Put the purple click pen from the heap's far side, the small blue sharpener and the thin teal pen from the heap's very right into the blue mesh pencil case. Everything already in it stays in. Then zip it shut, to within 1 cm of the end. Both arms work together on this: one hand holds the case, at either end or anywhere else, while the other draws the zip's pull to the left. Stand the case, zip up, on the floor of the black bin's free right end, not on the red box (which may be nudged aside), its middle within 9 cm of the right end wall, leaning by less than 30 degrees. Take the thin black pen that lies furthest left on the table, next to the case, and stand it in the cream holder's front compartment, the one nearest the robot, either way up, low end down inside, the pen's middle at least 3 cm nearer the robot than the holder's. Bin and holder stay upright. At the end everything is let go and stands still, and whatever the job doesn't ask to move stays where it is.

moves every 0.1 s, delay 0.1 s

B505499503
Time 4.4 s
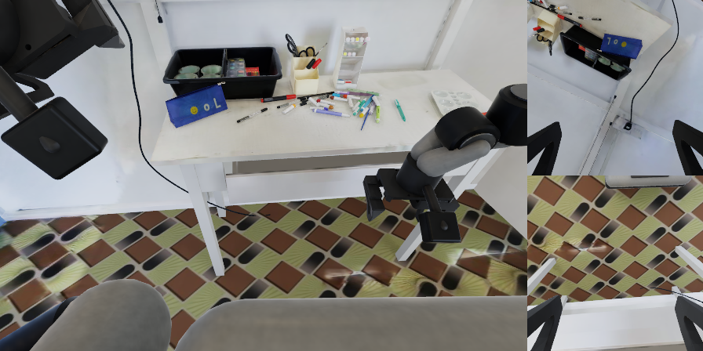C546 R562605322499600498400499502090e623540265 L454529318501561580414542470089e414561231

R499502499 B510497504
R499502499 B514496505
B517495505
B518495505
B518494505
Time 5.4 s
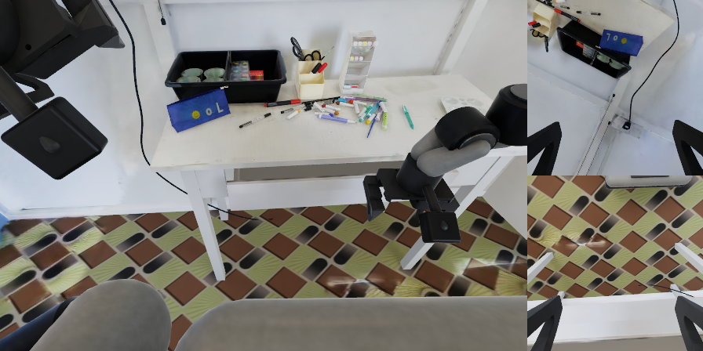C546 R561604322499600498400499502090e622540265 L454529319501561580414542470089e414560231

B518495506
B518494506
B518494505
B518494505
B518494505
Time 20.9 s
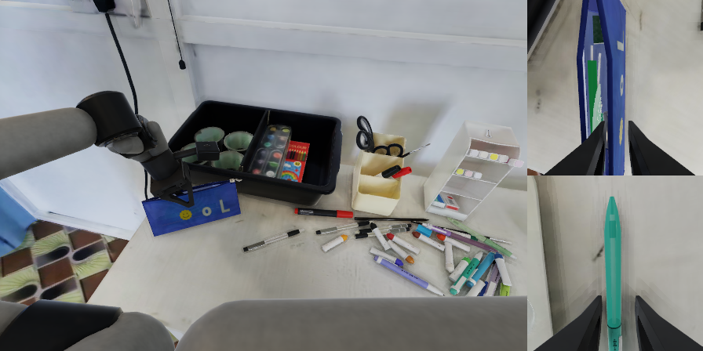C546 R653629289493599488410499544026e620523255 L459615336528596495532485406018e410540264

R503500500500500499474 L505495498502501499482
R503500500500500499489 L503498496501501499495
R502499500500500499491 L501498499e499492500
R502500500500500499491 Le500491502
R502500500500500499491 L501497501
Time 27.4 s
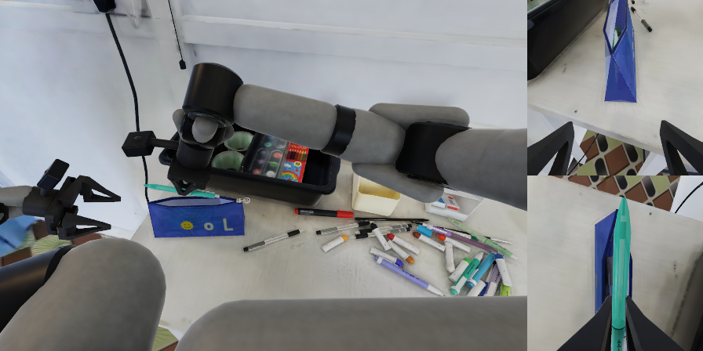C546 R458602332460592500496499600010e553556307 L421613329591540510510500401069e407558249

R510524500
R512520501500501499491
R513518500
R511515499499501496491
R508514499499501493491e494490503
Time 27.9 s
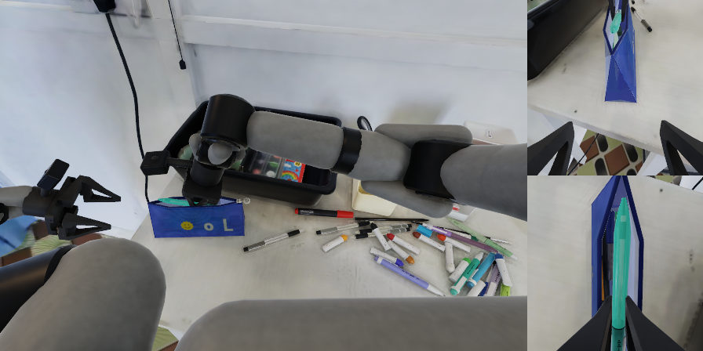C546 R463613332462592499497499600010e556560306 L421613329591540510510500401069e407558249

R506513500500501491491e487484504
R501506500501500491491
R498501499500499495491
R498499498
R500499498499500500514
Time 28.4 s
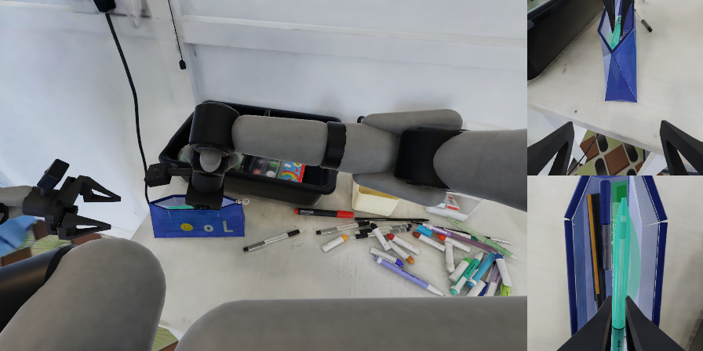C546 R465618333473596501498499600010e552556307 L421613329591540510510500401069e407558249

R501500498499500500510
R500500498499500500508
hold
hold
hold
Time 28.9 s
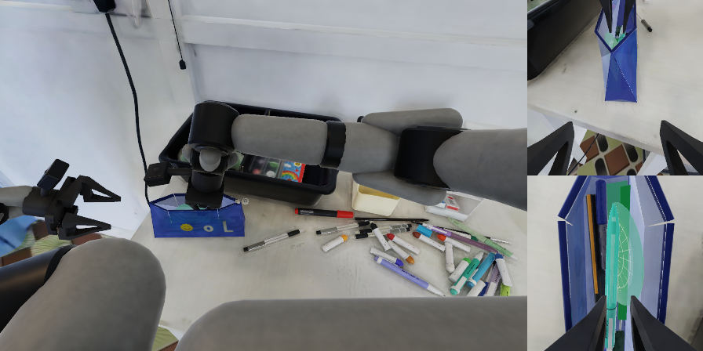C546 R465618333474596501498499600019e552555307 L421613329591540510510500401069e407558249

R500481499
R500462500
R512446501501502500500
R527444500502503499500
R553471498501506497500
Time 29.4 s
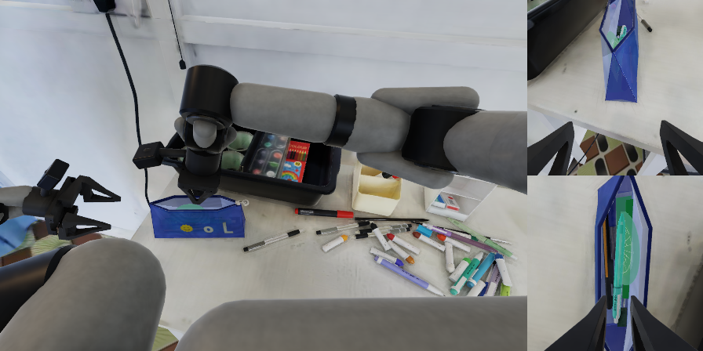C546 R467602330473596499498500600019e555549308 L421613329591540510510500401069e407558249

R570494498501509496500
R579507496500511495500
R579507497501511495500
R577502498502510496505
R577504495502510496505
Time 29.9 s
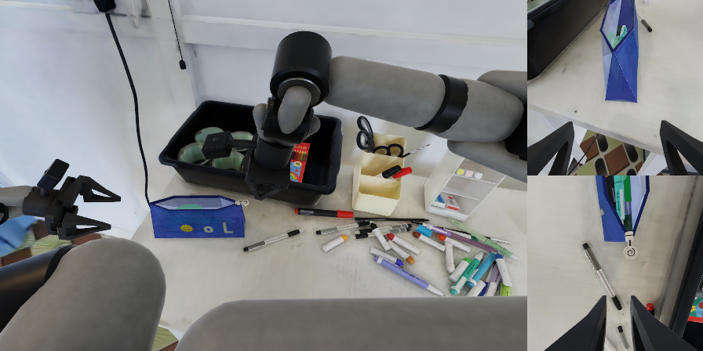C546 R501597327479598504511498599020e581543302 L421613329591540510510500401069e407558249

R577505495501511496505
R576505494501510496500e552456452
R577503494501510496500e544443445
R580498495502511495500
R578497498503510495500
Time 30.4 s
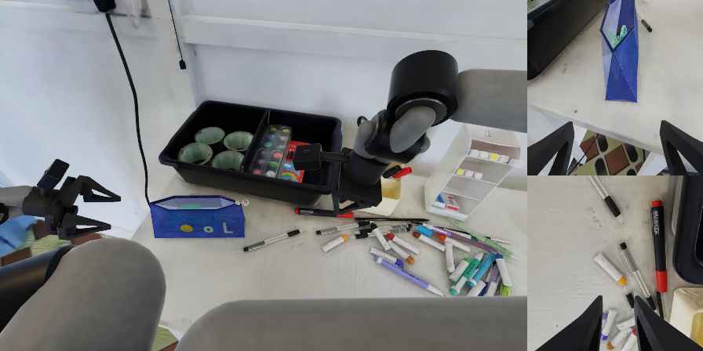C546 R534601322485599505526499597025e606531283 L421613329591540510510500401069e407558249

R577501493501510495500
R576502491501510496500e509465440
R576500493502510496500e502468444
R579499495502510495506
R578498497503510495506
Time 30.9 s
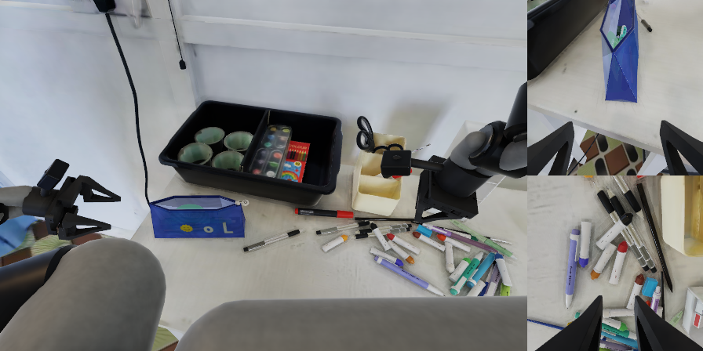C546 R571602319492599508541496591025e615513254 L421613329591540510510500401069e407558249

R572506494501509496505
R565513493500508496500
R544527497500506497500
R525539499500503499500
R509535502
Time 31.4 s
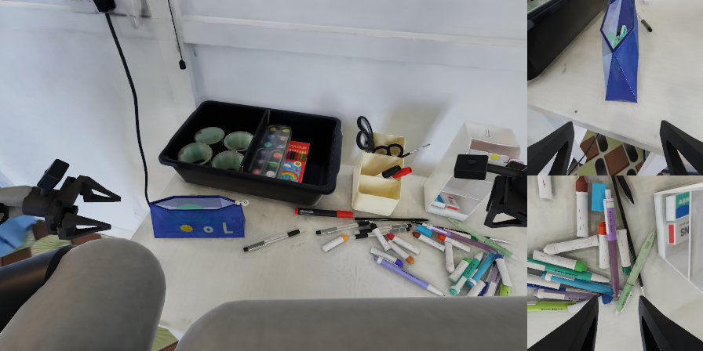C546 R605605319501599513553488584032e614509241 L421613329591540510510500401069e407558249

R501526503
R499513503
R499504502
hold
hold
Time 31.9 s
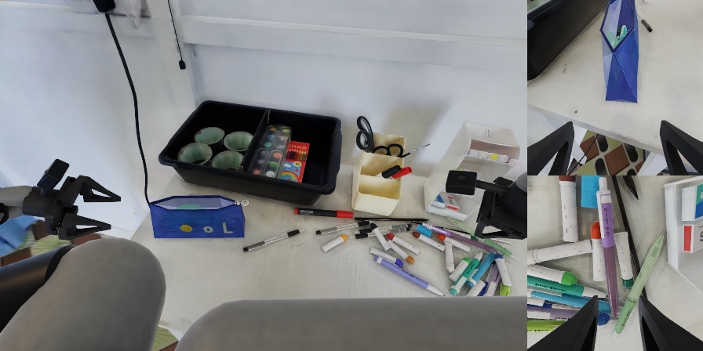C546 R607616320501599512553489584032e615513246 L421613329591540510510500401069e407558249

hold
R504505497500499499488
R508509493500497499488
R510513489500496500494
R511512489500497500500
R511512493
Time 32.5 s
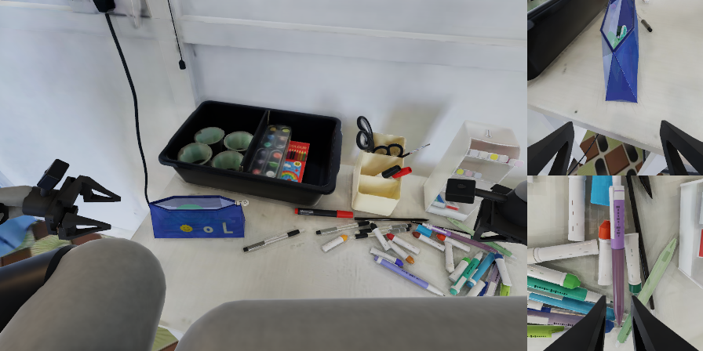C546 R607619318499599513549490586019e616513246 L421613329591540510510500401069e407558249

R507514498
R503513500
R500511501
R499507502
R500506502
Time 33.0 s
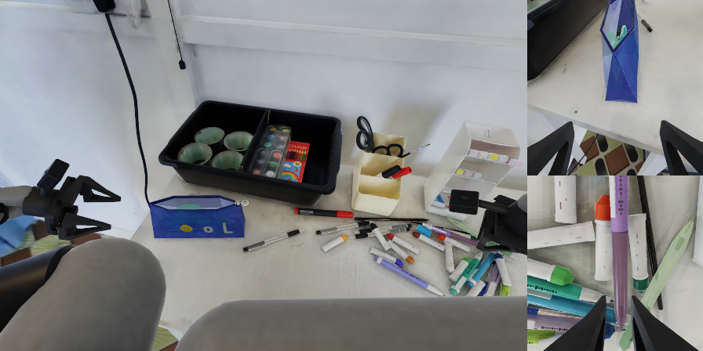C546 R611625316500599512550489586019e616515247 L421613329591540510510500401069e407558249

R501503501
hold
R501500501500499499481
R501500501500499499481
R500500501500499500492
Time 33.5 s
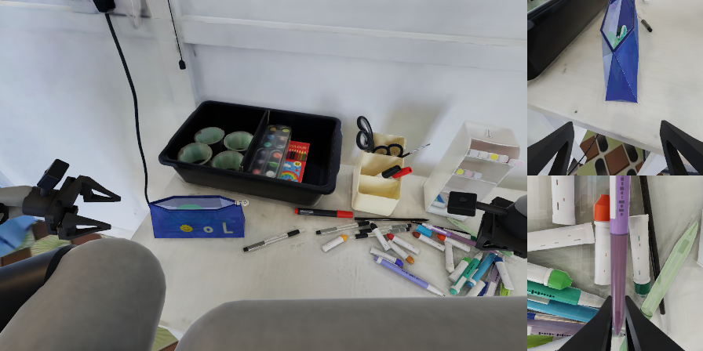C546 R611626316500599512549489586010e616516248 L421613329591540510510500401069e407558249

R500500501500499500492
R501500501500500500492
hold
hold
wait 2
R499486499
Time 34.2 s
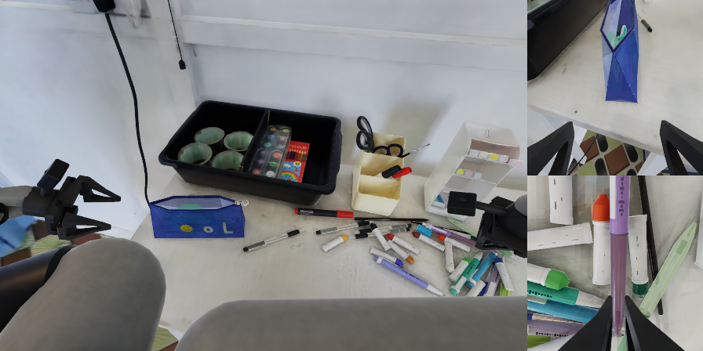C546 R611626316501599513549489587010e616515248 L421613329591540510510500401069e407558249

R499472499
R494455496
R495445493
R474446496501498499492
R456452501501496500492
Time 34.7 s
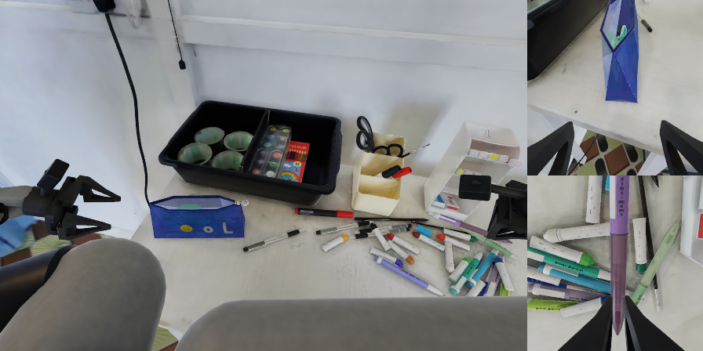C546 R607610313500599511549491587010e614509240 L421613329591540510510500401069e407558249

R437467508501492503492
R431479515501491503492
R426487515500491503492
R424488515500491503492
R425488515500490503492
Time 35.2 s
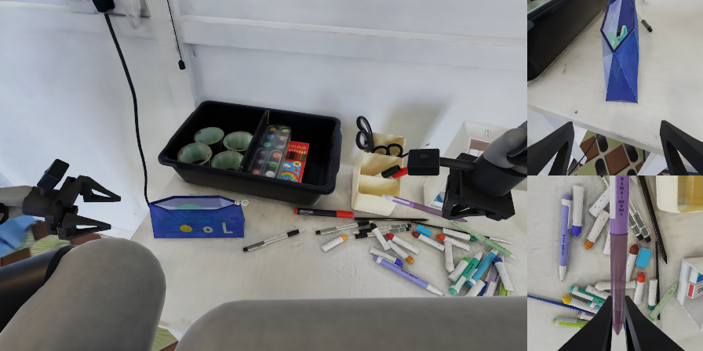C546 R580599316496599509540493591010e614509244 L421613329591540510510500401069e407558249

R424488515501490504492
R423491512500490504492e480511560
R424494512500489503492e472510561
R427496512500489502492
R424497512501489504492
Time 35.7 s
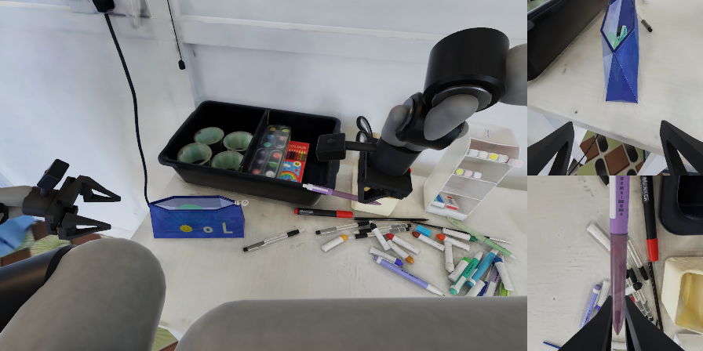C546 R540595323488599506525497597010e605517276 L421613329591540510510500401069e407558249

R425501509500490504492
R425506505498490503492e449512545
R424506506499489504492e444505537
R425504507501489504492
R432504505500491503492
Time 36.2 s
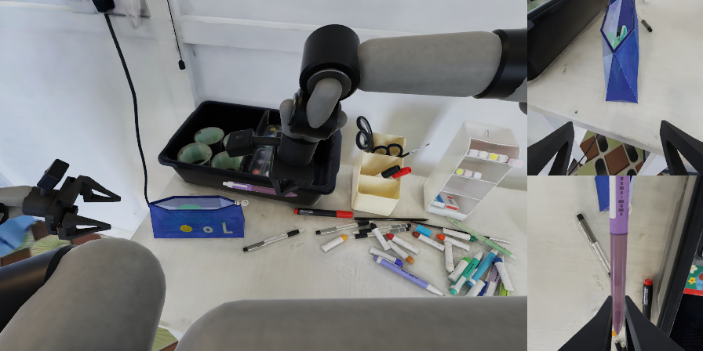C546 R503597329481598502509499600010e582526299 L421613329591540510510500401069e407558249

R440506504499492502492
R448506503500495502492
R453508502
R464507500e465499504
R476504501e473494501
